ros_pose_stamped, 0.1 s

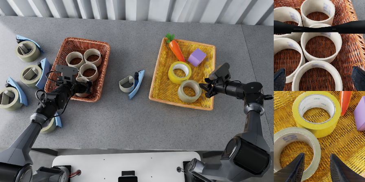R 362 -351 111, 53 45 -72, 64 -77 0, 34. L 392 206 99, 70 -16 -69, -22 -97 0, 94. Camera -2 -1 868, 40 -5 -92, -4 -100 4
right_pose: {position: {x: 0.3624, y: -0.3507, z: 0.1107}, orientation: {x: -0.872, y: -0.315, z: -0.352, w: 0.130}}
right_gripper: {position: 0.0337}
left_pose: {position: {x: 0.3915, y: 0.2064, z: 0.0989}, orientation: {x: 0.913, y: -0.104, z: 0.391, w: 0.044}}
left_gripper: {position: 0.0939}

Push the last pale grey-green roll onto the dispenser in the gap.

right_pose: {position: {x: 0.3789, y: -0.3371, z: 0.0980}, orientation: {x: -0.861, y: -0.342, z: -0.348, w: 0.141}}
right_gripper: {position: 0.0348}
left_pose: {position: {x: 0.3819, y: 0.1969, z: 0.1133}, orientation: {x: 0.913, y: -0.124, z: 0.385, w: 0.055}}
left_gripper: {position: 0.0947}
